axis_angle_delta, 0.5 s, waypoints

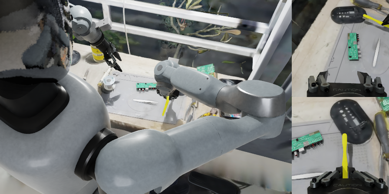R 505 -26 51, 32 10 -94, 28 -96 -1, 12. L 493 230 123, 30 -36 -88, -76 -65 0, 68. Camera -116 -326 984, 49 33 -80, 57 -82 1

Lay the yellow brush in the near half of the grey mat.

right position: -3.9 3.4 0.1; rotation: 0.00 -0.01 1.00 32.7; gripper: 0.0
left position: 0.0 0.0 0.0; gripper: 6.8
